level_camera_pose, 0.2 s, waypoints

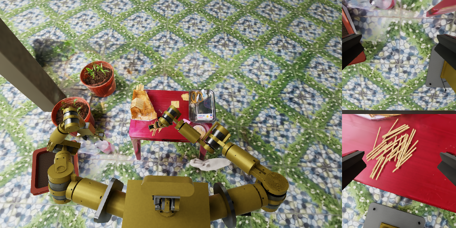R -58 1245 572, -10 92 37, 97 1 24, 91. L -485 1203 448, -2 100 0, 100 2 -1, 91. Camera 1323, 1 88 47, 100 -2 0
R485811393490592537597501524091 L379801362498600500600502499091

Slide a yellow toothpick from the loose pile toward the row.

R485812393490592538597501524051
